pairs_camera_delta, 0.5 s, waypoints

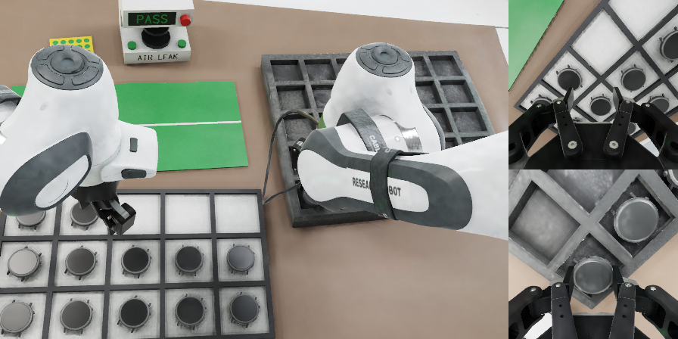R 108 40 952, -15 51 85, 77 60 -23, 46. L -236 71 837, -15 51 85, 75 62 -24, 60. Camera 858, 15 -51 -85

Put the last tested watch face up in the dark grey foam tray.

R: position x=-1 y=-3 z=+1 rotation rx=+0.0 ry=+0.2 rz=+0.1 grip=-40 | L: position x=-2 y=+0 z=-3 rotation rx=+0.2 ry=-0.1 rz=+0.1
